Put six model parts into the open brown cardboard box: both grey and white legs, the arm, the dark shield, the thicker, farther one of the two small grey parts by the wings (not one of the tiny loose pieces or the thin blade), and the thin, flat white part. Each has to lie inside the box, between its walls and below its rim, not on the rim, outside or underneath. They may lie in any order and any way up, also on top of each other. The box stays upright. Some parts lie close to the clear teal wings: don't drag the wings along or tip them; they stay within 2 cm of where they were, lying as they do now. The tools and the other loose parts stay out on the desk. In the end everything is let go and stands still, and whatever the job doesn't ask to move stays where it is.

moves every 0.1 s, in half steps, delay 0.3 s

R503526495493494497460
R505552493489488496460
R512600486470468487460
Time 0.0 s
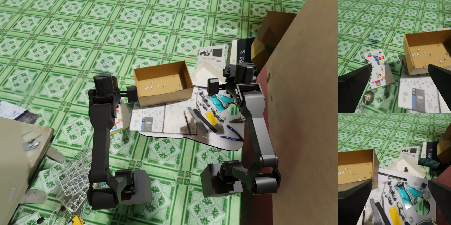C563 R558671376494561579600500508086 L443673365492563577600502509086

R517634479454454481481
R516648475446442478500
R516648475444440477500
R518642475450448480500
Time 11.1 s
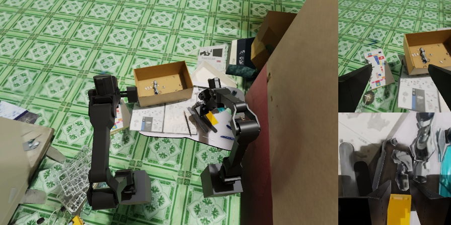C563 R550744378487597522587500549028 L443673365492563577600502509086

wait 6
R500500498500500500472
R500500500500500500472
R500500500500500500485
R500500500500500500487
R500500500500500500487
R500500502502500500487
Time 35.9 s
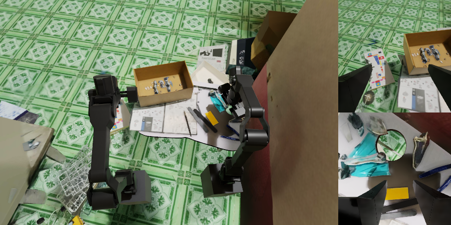C563 R578722367510599506533502406040 L443673365492563577600502509086

R519520493
R506508497
hold
hold
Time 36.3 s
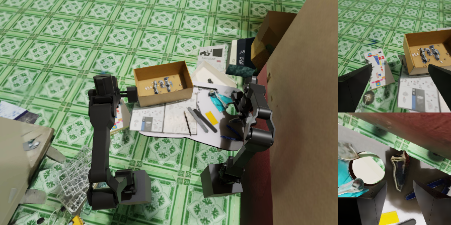C563 R591731361509600503522501403040 L443673365492563577600502509086

hold
R498520500
R498542498
R498554498498498500500
R500554500
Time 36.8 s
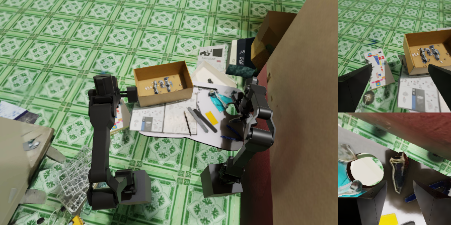C563 R592732361509600503523501403040 L443673365492563577600502509086

R500540502
R500528500
R500514500
R502506500
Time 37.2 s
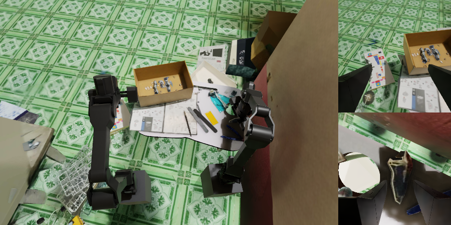C563 R592742361508600502523500403040 L443673365492563577600502509086

hold
hold
hold
hold
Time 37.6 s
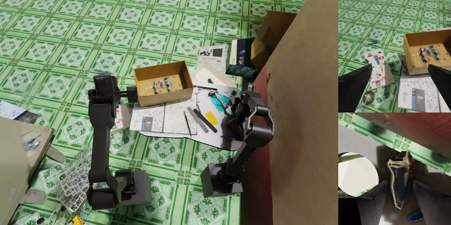C563 R591744361508600502523500403040 L443673365492563577600502509086

hold
R500502498500500500495
R500500500500498500495
R500502498500498500495
R500502500500500500495
R500502500500500500495
R500502500500500500495
R500502502500500500495
